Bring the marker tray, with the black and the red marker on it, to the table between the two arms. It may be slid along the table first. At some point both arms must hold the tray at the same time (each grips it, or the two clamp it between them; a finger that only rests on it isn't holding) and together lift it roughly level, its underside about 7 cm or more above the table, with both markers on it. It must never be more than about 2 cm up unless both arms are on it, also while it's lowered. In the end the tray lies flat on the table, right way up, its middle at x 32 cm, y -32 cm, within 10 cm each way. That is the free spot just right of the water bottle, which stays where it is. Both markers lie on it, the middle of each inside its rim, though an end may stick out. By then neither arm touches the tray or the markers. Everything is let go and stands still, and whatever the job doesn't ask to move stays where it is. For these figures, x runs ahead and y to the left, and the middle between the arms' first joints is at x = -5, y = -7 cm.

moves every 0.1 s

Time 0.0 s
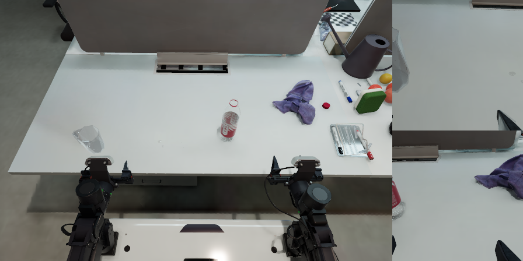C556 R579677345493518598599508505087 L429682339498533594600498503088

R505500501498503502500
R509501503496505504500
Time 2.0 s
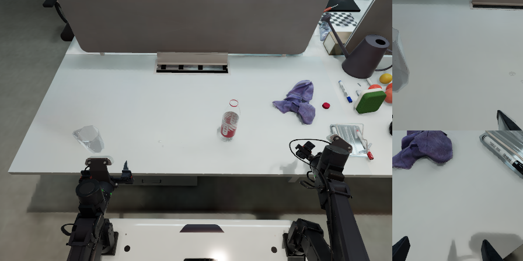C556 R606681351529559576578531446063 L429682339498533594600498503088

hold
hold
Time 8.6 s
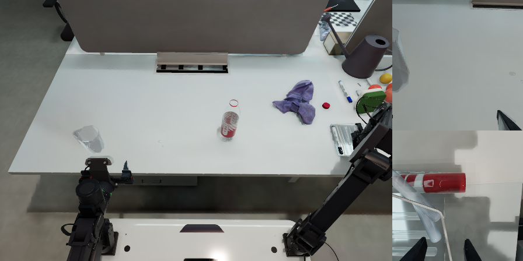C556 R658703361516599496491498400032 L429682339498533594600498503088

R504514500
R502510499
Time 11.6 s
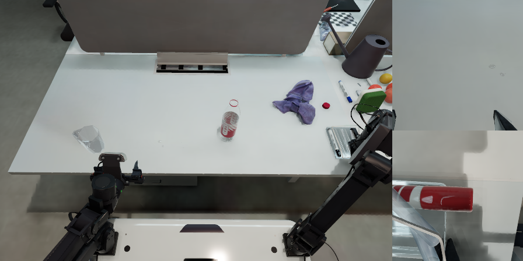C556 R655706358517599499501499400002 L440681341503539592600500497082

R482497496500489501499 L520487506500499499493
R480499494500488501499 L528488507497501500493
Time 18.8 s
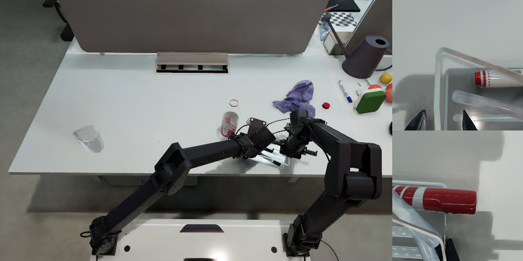C556 R591707361506599514594499466002 L557704377522574564594502466030

L501508503
L501508503
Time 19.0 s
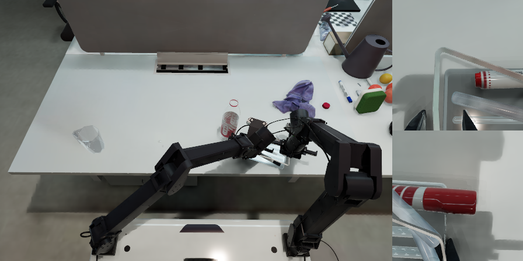C556 R591707361506599514594499466002 L557704378522573564594502466030

L501509503
L500507502500501500487
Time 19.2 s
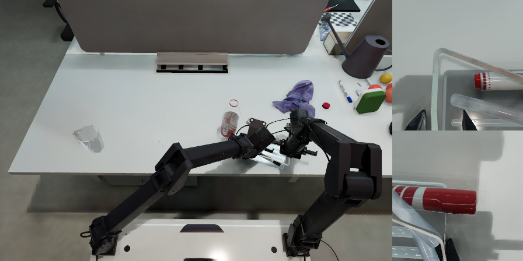C556 R591707361506599514594499466002 L557705378523573565594501466027

L499506501500501500487
L498506501500500501484
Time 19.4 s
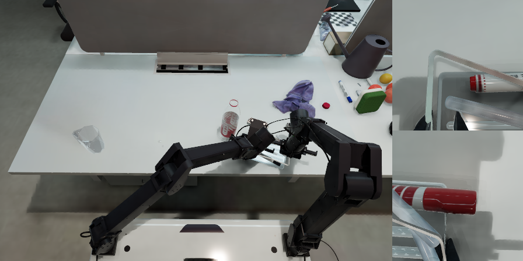C556 R591707361506599514594499466002 L558705378524572565594500465016

L495505501499500503490
L495504501499500503488
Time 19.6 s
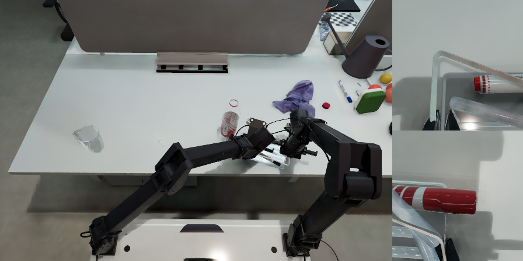C556 R591707361506599514594499466002 L557705379523572565594501466005

L497503499499501502493
L499503498
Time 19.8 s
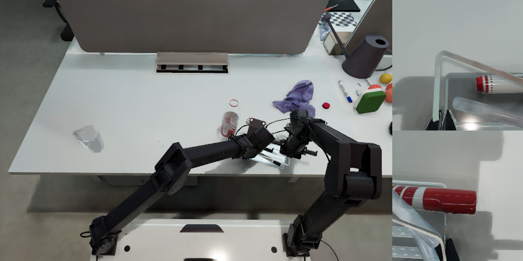C556 R591707361506599514594499466002 L557705379523572565594501466003

L499503499
L499504499
L499503499
L499503499
L499504499
L499503499
L499503499
L499503499
L499503499
L499503499
L499503499
L499503499
R500497500 L499498499
R500493500 L499493499
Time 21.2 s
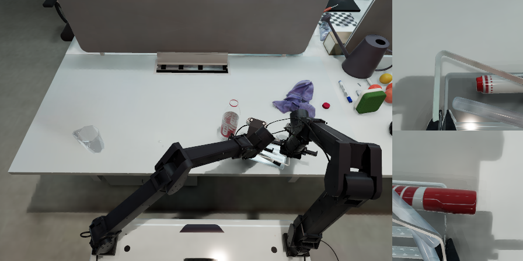C556 R591707360506599514594499466002 L557705378523573565594501466003

R500484500 L499483499
R500476502 L499475501
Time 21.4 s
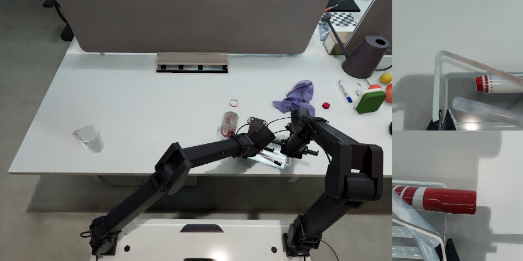C556 R591704360506599513594499465002 L557702378523573564594501465003

R500468503 L498467501
R499465503 L497463501
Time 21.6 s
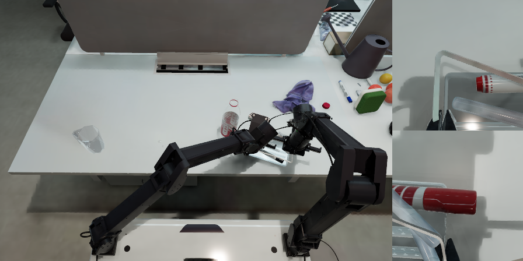C556 R591698360506599513594499465002 L558696378523573564594501465003

R499465502 L497462500
R499467502 L498464500
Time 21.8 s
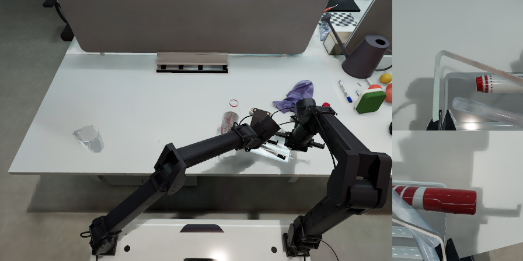C556 R591692360506599514594499465002 L557689379523573564594501465003

R499474501 L499471500
R500481501 L499479500
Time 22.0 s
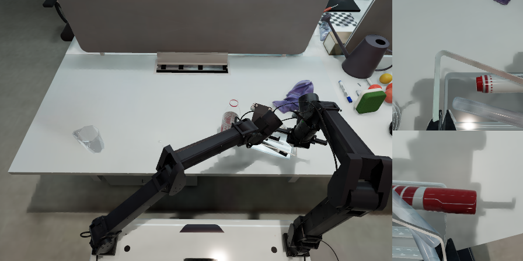C556 R591687361506599514594500465002 L557684379523573564594501465003

R500488500 L500487499
R500492500 L500491499
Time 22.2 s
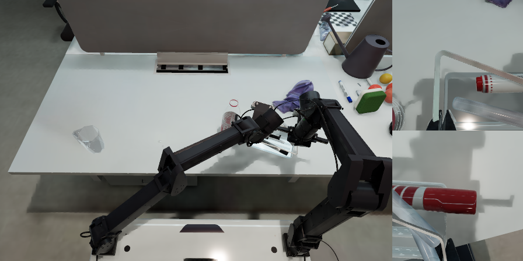C556 R591685361505599514594500466002 L557682379523574564594501465003

R500496501 L501494500
R500497501 L501496500
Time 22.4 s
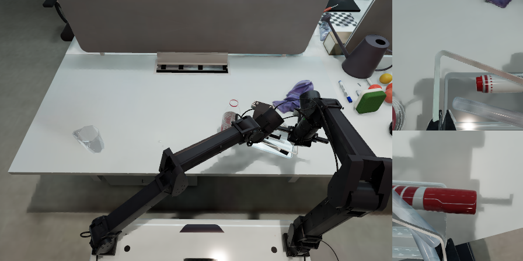C556 R591685361505599514594500466002 L557682378523574563594501465003

R501498501 L501496500
R501498501 L501496501
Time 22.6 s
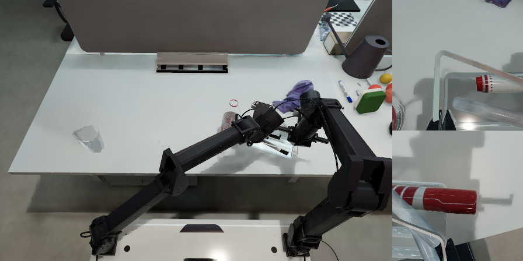C556 R591685360505599514594500466002 L557682378522574563594501465003

R500498502 L501496501
R500498502 L501496501
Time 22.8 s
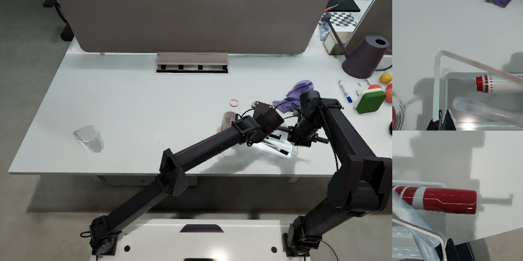C556 R591685360505599514594500466002 L557682378522574563594502465003

R501498502 L501496501
R501498502 L501496501
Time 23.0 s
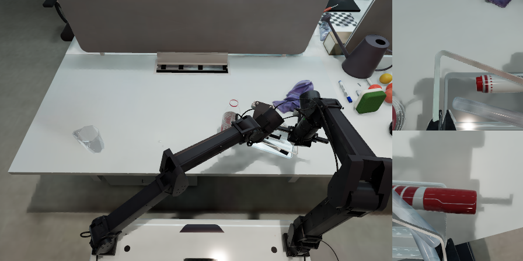C556 R591685360505599514594500466002 L557682378522574563594502465003

R501498502 L501497501
R501498502 L501497501
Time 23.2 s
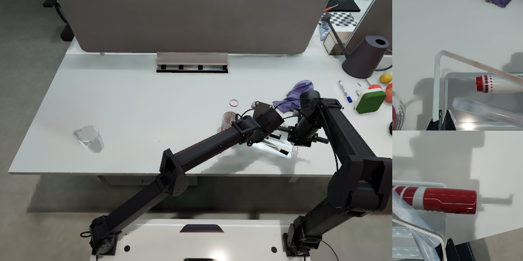C556 R591685360506599514594499466002 L557682378523574563594501465003

R500498502 L501497501
L500497501
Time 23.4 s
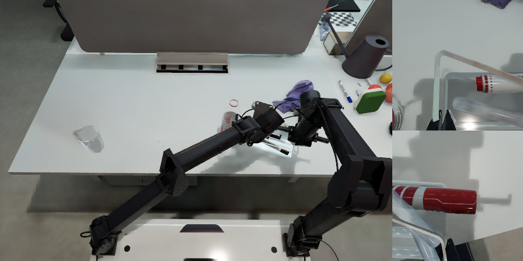C556 R591685361506599514594499465002 L557682379523574564594501465003

L500497500
L499497500
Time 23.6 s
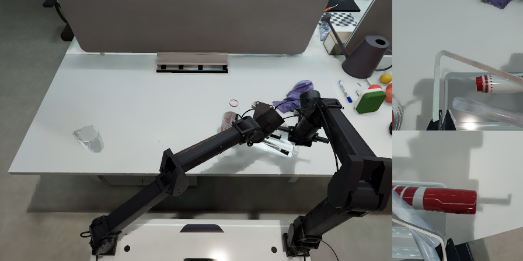C556 R591685361506599514594499465002 L557682379523574564594501465003

L499497500
R499505501 L499503500
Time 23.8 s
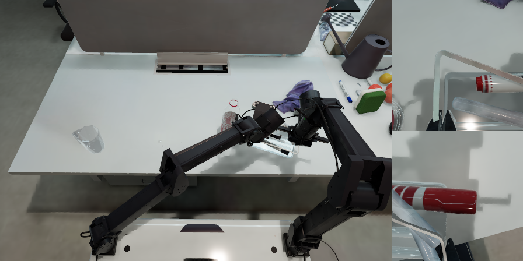C556 R591685361507599514594499466002 L557682379523574564594501465003

R499512501 L499509500
R499525501 L500522501
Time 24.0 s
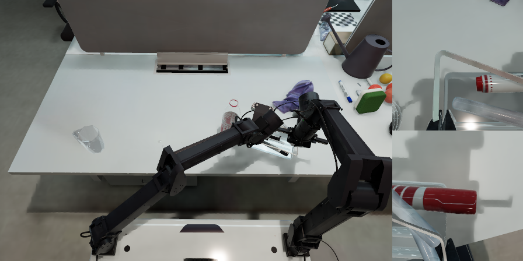C556 R591688360507599514594498466002 L557685378523574564594501465003

R499533502 L500530501
R499523503 L500519502
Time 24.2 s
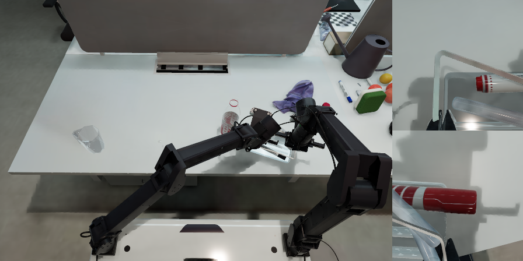C556 R591694360507599513594498466002 L557691378523574563594501465003

R499519503 L499515502
R499520503 L499517502
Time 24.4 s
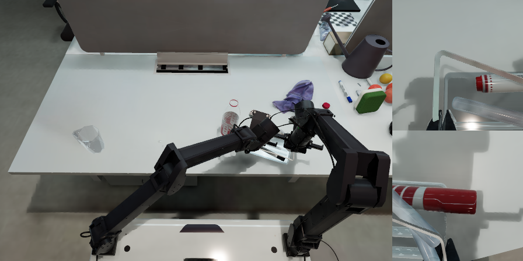C556 R591697360507599513594498466002 L557695378523574564594501465003

R499522502 L499519502
R499513502 L499510502
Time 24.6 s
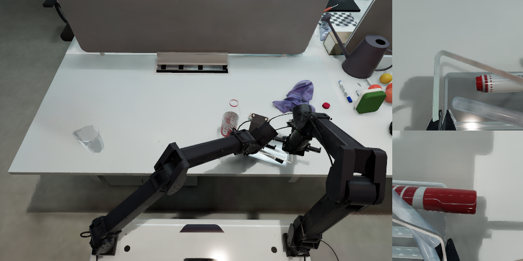C556 R591701360506599513594498466002 L557698378523574564594501465003

R500511503 L499508502
R500511503 L499509502
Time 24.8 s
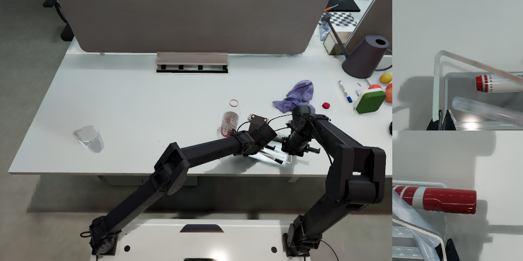C556 R591702360506599514594499466002 L557700378523573564594501465003

R500512502 L499509501
R500510502 L500508501
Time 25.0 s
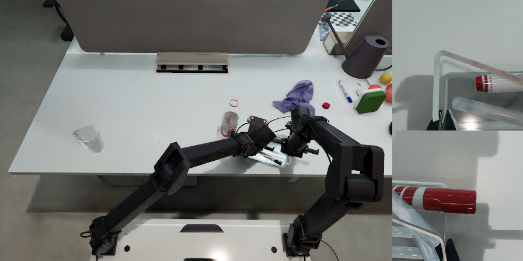C556 R591704360506599514594499466002 L557702378523573564594502465003

R501508502 L500506502
R501508502 L501505502
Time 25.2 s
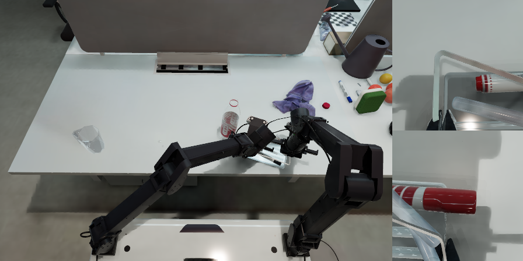C556 R590705360506599514594499466002 L557703378522573564594502465003

R501509501 L501507501
R501510501 L500508501
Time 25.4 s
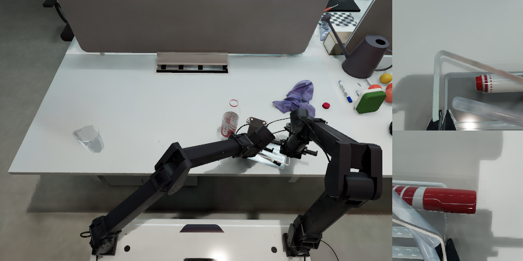C556 R590707360506599514594499466002 L557704378522573564594502465003

R501507501 L500506501
R501504501 L501502501
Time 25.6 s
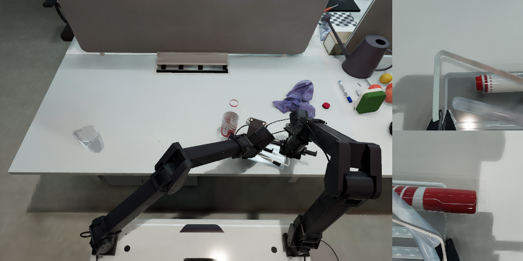C556 R590707361506599514594499466002 L557705378522573564594502465003

R501503500 L500502500
R501503500
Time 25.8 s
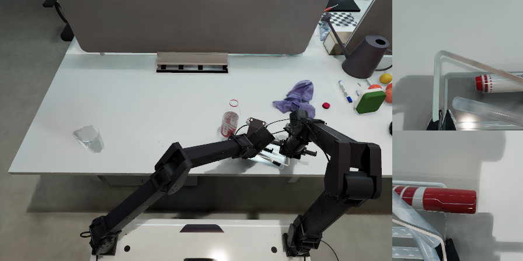C556 R590708361506599515594500466002 L557705378522573565594502465003

R501502500
R501502499
R501502499 L501502499
R501502499
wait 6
R500502499499500500520 L500501500499500500520
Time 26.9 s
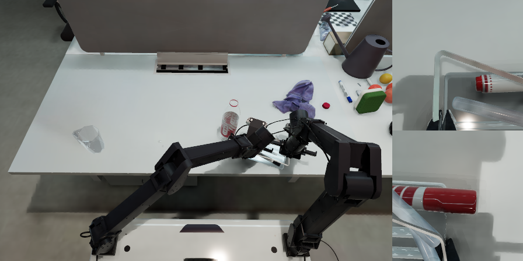C556 R591708361506599515594499466005 L557705378523573565594502465005

R500502499499500500520 L500501500499500500520
R498502500500500501513 L500501499499500500513
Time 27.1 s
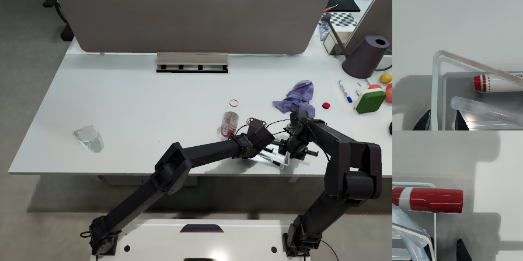C556 R592708360509599514594496465020 L557705378523573565594502465020

R495502501500499503500
R494502501500499504500
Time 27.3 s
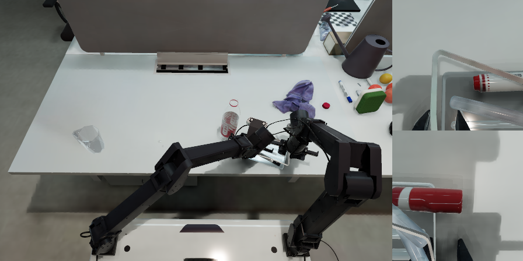C556 R592708360509599514594496466020 L557705378523573565594502465021

R494502501500499504500
R494502501501499504500
R494490501501500503500 L499489500
R494478501500500503500 L499477500
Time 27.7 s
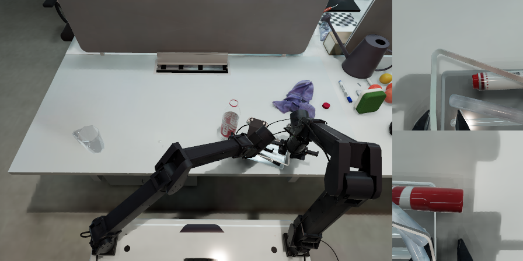C556 R592706360508599513594497466021 L557703378523574564594502465021

R496462496500500503515 L493462495501499500516
R499453490501500503515 L487453489501499500516
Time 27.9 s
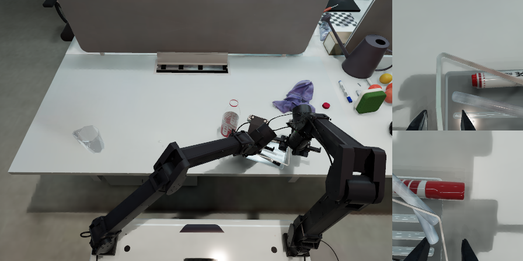C556 R592699360508599514594498466031 L556698376522574563593502464032

R499452485500500503522 L484445486501499499522
R500454484499500502516 L482444487502498499515
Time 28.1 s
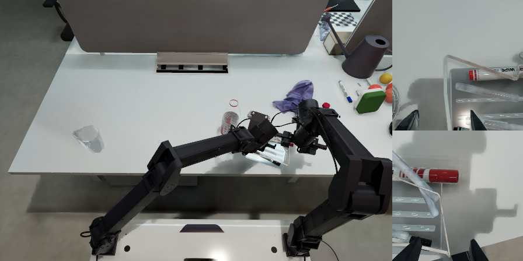C556 R592690358508599515594498466045 L554687373524574563593501464046

R499472489499499502508 L486466493502498500507
R498489494 L492486499
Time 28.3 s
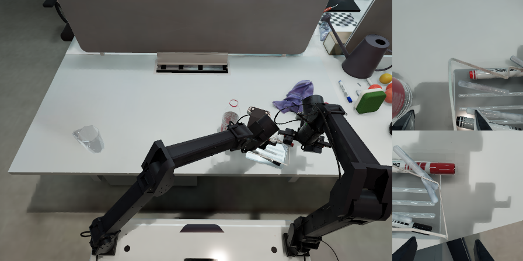C556 R593685357508599515594498466050 L552682372524573564593501464050

R497498497 L495498502
R497498499 L496498503
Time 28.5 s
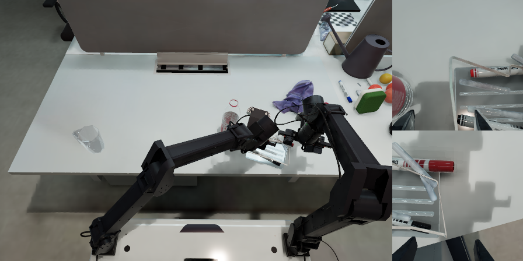C556 R593685356508599514594498466050 L552682371524574563593502464050

R497497500 L496497503
R497497500 L496497503
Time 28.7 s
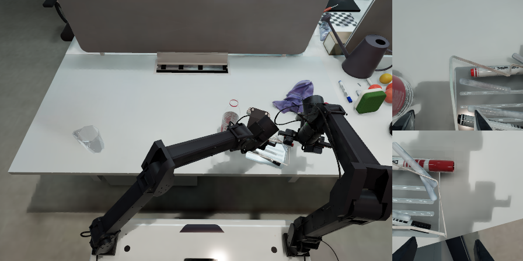C556 R593685356508599514594497467050 L552682371523574563593502464050

R497498500 L497496503
R497498500 L497495504
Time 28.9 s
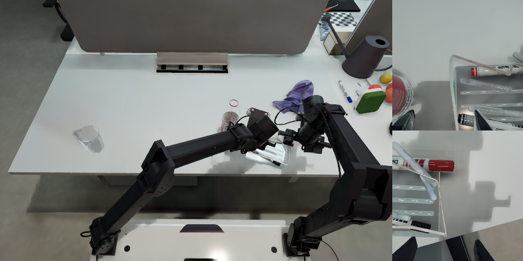C556 R593685356508599514594497467050 L552682371523574563593502464050

R497497500 L497495503
R497497500 L497495504
R497498500 L497495504
R497498500 L497495504
R497497500 L497495503
R497497500 L497495503
R497498500 L498495503
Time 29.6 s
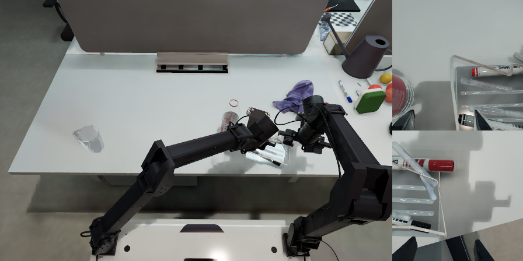C556 R593685356508599514594497467050 L552682371523574563593502464050

R497498500 L498496503
R497497500 L498496503
R497497500 L498495503
R497498500 L498495503
R497498500 L498496503
R497498500 L498496503
R497497500 L498496503
R497497500 L498496503
